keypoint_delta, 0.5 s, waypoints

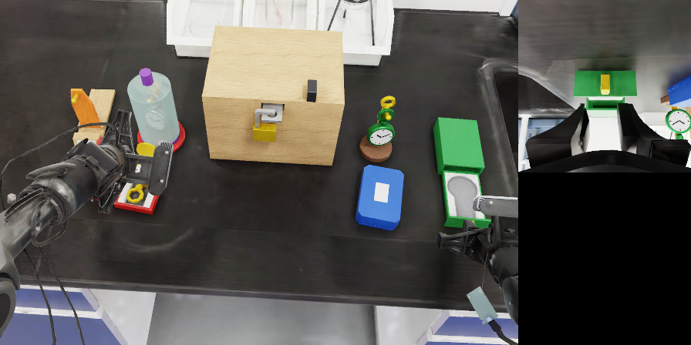R 370 754 404, 9 61 79, -99 0 12, 25. L -237 719 524, -8 78 62, 20 -60 77, 10. Camera 816, 0 82 57, 100 0 0

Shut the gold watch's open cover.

R500500500496499501504499500 L503487512505503497529498505
